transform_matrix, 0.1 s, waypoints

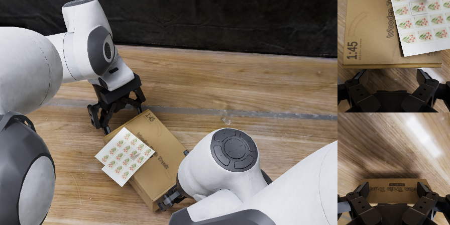R 490 3 65, 23 21 -95, -69 73 0, 85. L 658 163 70, -24 -22 -95, -69 73 0, 85. Camera 152 7 794, 61 5 -79, 8 -100 0
right matrix: -0.689 -0.687 0.229 0.490 -0.654 0.726 0.212 0.003 -0.312 -0.004 -0.950 0.065; gripper: 0.085
left matrix: -0.687 -0.688 -0.235 0.658 -0.651 0.726 -0.223 0.163 0.324 0.000 -0.946 0.070; gripper: 0.085

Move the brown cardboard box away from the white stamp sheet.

right matrix: -0.681 -0.691 0.243 0.509 -0.650 0.723 0.234 -0.013 -0.338 0.001 -0.941 0.071
left matrix: -0.649 -0.721 -0.242 0.653 -0.679 0.693 -0.243 0.137 0.343 0.007 -0.939 0.069
